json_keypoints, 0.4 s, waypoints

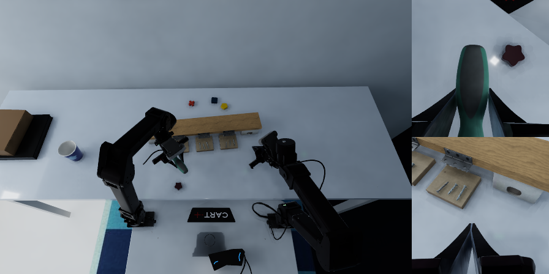R 273 -189 82, 65 48 -59, 59 -81 -1, 1. L 211 134 66, -42 -36 -83, -65 76 0, 32. Camera -145 6 933, 49 1 -87, 1 -100 -1
{"right": {"points": [194.3, -246.2, 152.3, 266.4, -180.1, 82.0, 278.6, -197.0, 81.8]}, "left": {"points": [261.3, 176.9, 165.8, 194.2, 153.8, 65.6, 227.8, 114.3, 65.7]}}

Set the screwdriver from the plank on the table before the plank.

{"right": {"points": [194.5, -245.9, 152.2, 266.4, -179.6, 81.8, 279.1, -197.1, 81.6]}, "left": {"points": [258.3, 212.3, 152.9, 188.5, 204.9, 53.5, 204.9, 167.9, 52.9]}}
